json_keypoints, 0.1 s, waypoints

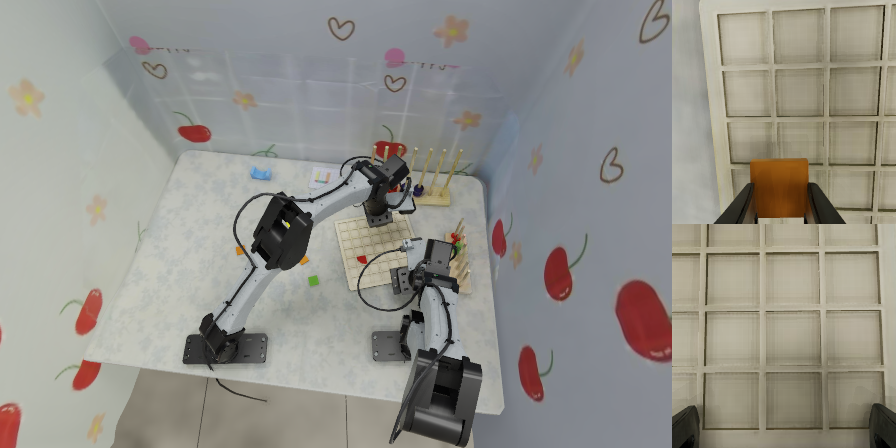R 187 -241 19, 49 10 -87, 19 -98 -1, 80. L 344 -172 49, 13 -21 -97, -98 -16 -9, 24. Camera -168 -46 914, 50 0 -87, -1 -100 -1
{"right": {"points": [128.0, -253.4, 123.0, 177.4, -192.3, 19.5, 196.0, -290.2, 18.6]}, "left": {"points": [329.0, -147.6, 165.9, 322.7, -175.8, 47.4, 365.8, -168.6, 51.5]}}

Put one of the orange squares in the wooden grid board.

{"right": {"points": [123.5, -252.8, 116.2, 168.3, -190.6, 11.2, 185.2, -289.2, 7.7]}, "left": {"points": [328.4, -156.0, 156.3, 327.0, -183.1, 37.9, 364.2, -176.6, 42.0]}}
